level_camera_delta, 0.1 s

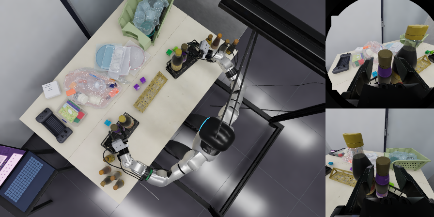R 126 1178 514, -94 9 34, 34 0 94, 44. L -246 1177 77, -44 12 89, 90 1 44, 49. Camera 1410, 0 99 16, 100 0 0

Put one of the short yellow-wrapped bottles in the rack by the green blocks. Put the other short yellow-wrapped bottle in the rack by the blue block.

R523487496499511501504 L506488480501492499509
